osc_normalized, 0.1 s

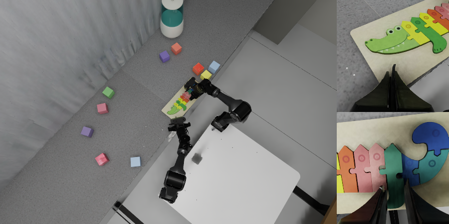R 249 -327 28, 23 -3 -97, -11 -99 0, 22. L 237 -109 17, 63 -45 -63, -61 -79 -5, 0. Camera 80 183 1365, 17 -22 -96, -79 -61 0

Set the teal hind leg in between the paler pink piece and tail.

[0.000, 0.001, -0.003, -0.001, -0.001, -0.006, 0.76, 0.000, 0.000, 0.000, 0.000, 0.000, 0.000, 1.00]
